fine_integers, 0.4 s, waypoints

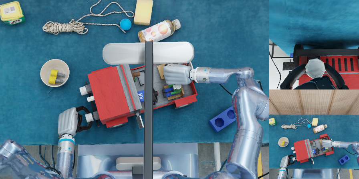R 448 -145 75, 22 -16 -96, -18 96 -20, 6, tips -26 101 103, -49 107 128, -53 87 95, -55 85 65, -70 83 53. L 258 189 62, 25 -83 -49, 96 29 1, 31, tips 21 100 116, 45 121 138, 38 76 82, 48 75 63, 62 70 51. Camera 49 14 1346, 25 0 -97, 0 -100 0
44839,-14479,7488,-2997,29121,-2724,587,-2625,10097,10281,-4861,10729,12810,-5251,8701,9506,-5514,8482,6489,-7041,8267,5304,25801,18901,6217,13025,17402,-7534,3069,2114,9952,11567,4454,12084,13848,3819,7602,8238,4827,7465,6329,6239,7015,5114

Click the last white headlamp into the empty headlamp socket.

44731,-14284,7389,-3044,29137,-2727,0,-2622,10097,10276,-4859,10721,12805,-5251,8701,9506,-5514,8482,6489,-7041,8267,5304,26151,17411,6376,13020,17319,-7620,0,2125,9939,11596,4453,12075,13845,3819,7602,8238,4823,7466,6323,6232,7015,5103
